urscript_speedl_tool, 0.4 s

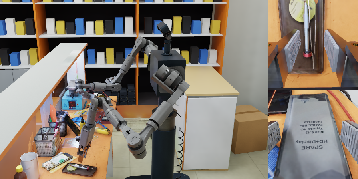R -259 893 2130, 33 59 73, 91 0 -42, 71. L -268 859 1335, -25 97 7, 26 -1 96, 32. Base. Camera 929, 0 34 94, 100 0 0

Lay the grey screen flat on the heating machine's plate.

speedl(in_tool([0.070, -0.034, -0.109, 0.29, 0.19, -0.18]), a=5) # right
rq_move(51) # right
speedl(in_tool([0.000, 0.000, 0.000, 0.00, 0.00, 0.00]), a=5) # left
rq_move(148) # left
set_base([0.000, 0.000, 0.000])
